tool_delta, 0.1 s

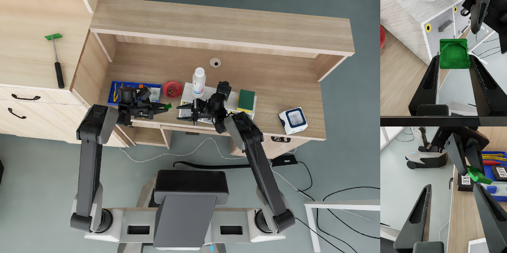R -36 881 372, -100 3 -3, -3 0 100, 45. L -102 895 403, 94 28 21, 32 -46 -83, 30. Camera 1018, 1 94 33, 100 -1 0

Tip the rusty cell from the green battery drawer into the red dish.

R500500500500500500501 L499507492495496517470
